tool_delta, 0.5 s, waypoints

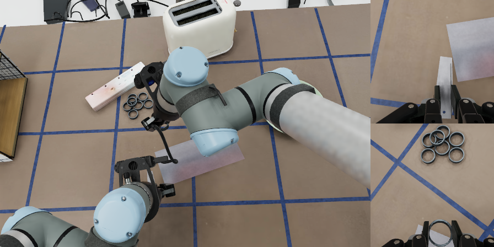R -106 704 334, -26 96 10, 77 15 62, 31. L -131 741 161, -3 93 38, 99 -3 17, 17. Camera 813, -5 90 42, 100 6 0

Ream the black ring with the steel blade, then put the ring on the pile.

R571497572520534427469 L489485539506459484483
